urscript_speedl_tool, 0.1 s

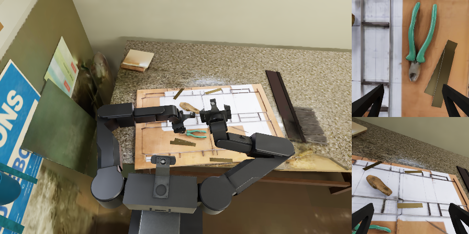R 212 795 596, 6 38 92, 96 -28 5, 100. L 59 980 600, 36 93 9, 11 5 -99, 78. Camera 1088, 2 83 56, 100 -2 0

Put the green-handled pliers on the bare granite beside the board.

speedl(in_tool([0.000, 0.000, 0.000, 0.00, 0.00, 0.00]), a=5) # right
rq_move(2) # right
speedl(in_tool([0.041, 0.019, 0.059, -0.19, -0.21, 0.31]), a=5) # left
rq_move(56) # left
